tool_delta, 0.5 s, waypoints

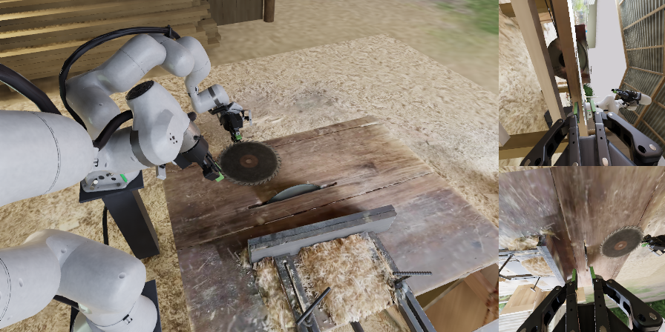R -94 645 590, 40 91 14, -33 0 94, 30. L -49 894 1024, 34 0 -94, 0 -100 0, 28. Camera 899, 0 72 69, 100 0 0

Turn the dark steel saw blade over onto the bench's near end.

R500500500500500500499 L499499520500500500499
